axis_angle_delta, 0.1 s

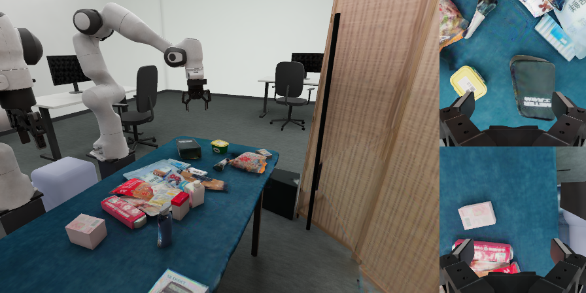R 331 -255 313, 2 2 -100, -100 4 -2, 85. L 430 444 272, 4 0 -100, -77 -64 -3, 85. Camera 1093 -567 568, -43 82 -38, 88 47 0

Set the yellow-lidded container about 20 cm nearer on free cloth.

left position: 4.3 7.0 -5.4; rotation: -0.02 0.11 0.99 16.6
